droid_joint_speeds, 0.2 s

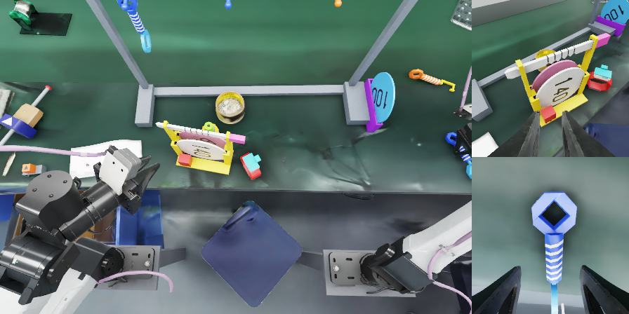R joints -40 130 103 -69 9 -52, 298 -593 41, -18 -5 -98, 22 -97 1, 53. L joints -18 22 21 -26 19 10, 202 191 188, 71 -56 -43, -62 -78 -1, 20. Camera 55 3 715, 30 2 -95, 2 -100 -2

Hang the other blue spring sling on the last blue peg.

[-0.01, 0.01, -0.11, 0.12, 0.00, -0.01, 0.40, 0.00, 0.00, 0.00, 0.00, 0.00, 0.00, 0.78]
